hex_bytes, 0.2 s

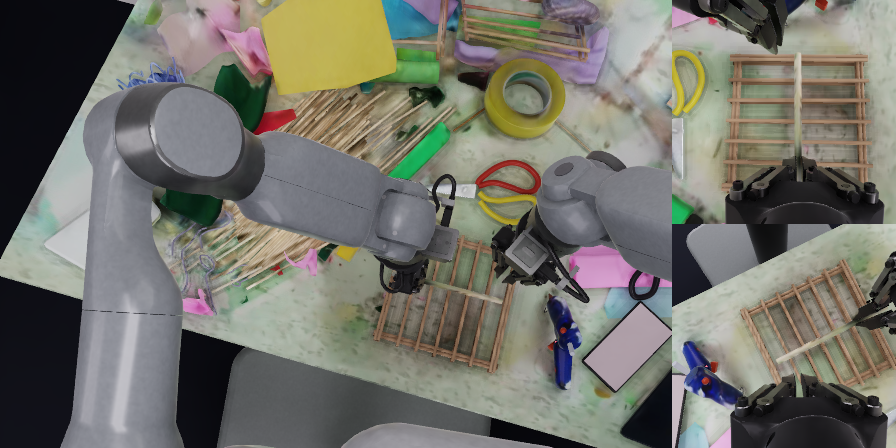R 244 1206 236, -10 99 -11, -75 0 66, 10. L 131 1258 242, 24 97 -7, -26 0 -97, 7. Camera 1331, 0 97 25, 100 0 0

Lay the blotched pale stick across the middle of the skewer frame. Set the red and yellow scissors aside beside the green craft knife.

82E7E57FB80D7DD7BBE3182E7F28098037FC81BFFF
